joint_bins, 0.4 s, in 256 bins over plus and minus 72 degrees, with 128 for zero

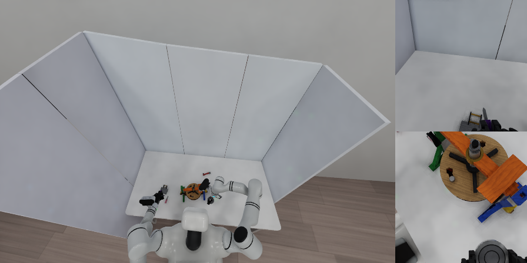R joints 63 82 -150 -92 -101 -67 -164, 280 -115 95, -3 11 -99, 80 -59 -9, 53. L joints 41 -122 104 115 145 30 201, 322 280 126, 82 -5 -58, 0 -100 8, 11. Camera -51 -41 1334, 63 2 -77, 2 -100 -2

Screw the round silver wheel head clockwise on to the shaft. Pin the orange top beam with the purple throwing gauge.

125 121 134 142 142 130 85 52 103 117 118 149 159 172 94 0
